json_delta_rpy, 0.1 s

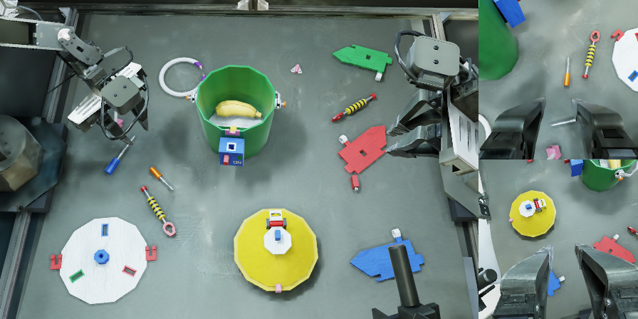R -76 -195 293, 5 59 -81, 98 -20 -8, 23. L 41 213 91, -31 -41 -86, -78 62 -1, 34. Camera -374 3 836, 44 2 -90, 3 -100 -1

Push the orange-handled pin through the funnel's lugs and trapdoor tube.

{"right": {"position": {"x": 0.8, "y": -2.5, "z": 2.3}, "rotation": {"roll": 0.4, "pitch": -0.6, "yaw": 1.1}}, "left": {"position": {"x": -3.0, "y": -0.6, "z": -6.3}, "rotation": {"roll": 0.2, "pitch": -0.1, "yaw": -0.9}, "grip": 0.53}}
